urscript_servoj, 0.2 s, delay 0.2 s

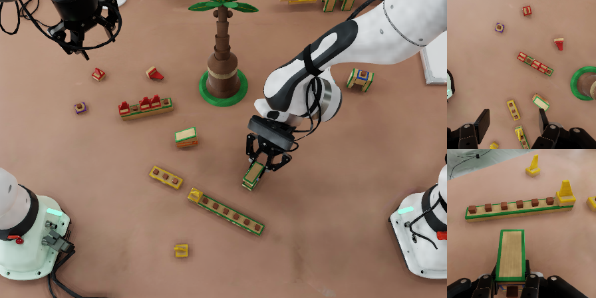R joints 11 30 44 -140 50 149 -139, 133 -80 40, -58 40 -71, 57 82 0, 32. L joints -20 -34 -19 -133 -10 100 -77, 280 271 404, 0 0 -100, 68 -74 0, 65. Camera -236 -6 1048, 40 2 -92, 0 -100 -2
servoj([0.1991, 0.5316, 0.7726, -2.4437, 0.8693, 2.6046, -2.4301]) # right
rq_move(163) # right
servoj([-0.3513, -0.5932, -0.3298, -2.3176, -0.1741, 1.7381, -1.3360]) # left
rq_move(70) # left

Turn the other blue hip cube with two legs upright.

servoj([0.2442, 0.3802, 0.7566, -2.4521, 0.7999, 2.5013, -2.1738]) # right
rq_move(255) # right
rq_move(71) # left
